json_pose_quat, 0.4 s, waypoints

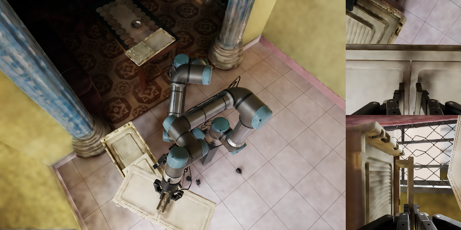R 498 408 930, 96 18 -20, 20 4 98, 9. L 518 599 1076, 32 28 -91, -66 75 0, 37. Camera 540 727 2162, -19 -41 -89, -91 42 0
{"right": {"position": [0.498, 0.408, 0.930], "rotation": [0.404, 0.495, 0.598, 0.484], "gripper": 0.009}, "left": {"position": [0.518, 0.599, 1.076], "rotation": [0.202, -0.342, 0.915, 0.077], "gripper": 0.037}}

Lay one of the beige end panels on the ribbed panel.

{"right": {"position": [0.498, 0.408, 0.900], "rotation": [0.387, 0.508, 0.613, 0.465], "gripper": 0.002}, "left": {"gripper": 0.000}}
